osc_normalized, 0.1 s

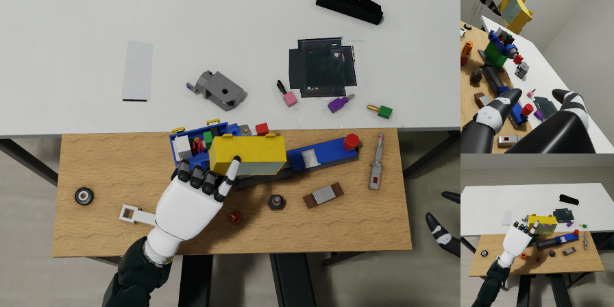R 336 -301 231, 56 83 -5, 68 -42 60, 35, tips 9 69 189, 24 123 187, 7 87 132, -14 98 127, -34 112 121. L 390 43 257, 76 -63 -17, 6 -19 98, 66, tips 8 86 191, -3 153 195, 15 94 146, 37 102 140, 57 114 131. Camera 180 39 1017, 29 0 -96, 1 -100 0

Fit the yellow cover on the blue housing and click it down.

[0.000, 0.000, 0.000, 0.000, 0.000, 0.000, 0.17, 0.000, 0.000, 0.000, 0.000, 0.000, 0.000, 0.000, 0.000, 0.000, 0.000, 0.000, 0.000, 0.000, 0.000, 0.000, 0.004, 0.001, -0.002, 0.005, 0.004, -0.003, 0.58, 0.000, 0.000, 0.000, 0.000, 0.000, 0.000, 0.000, 0.000, 0.000, 0.000, 0.000, 0.000, 0.000, 0.000, 0.000]
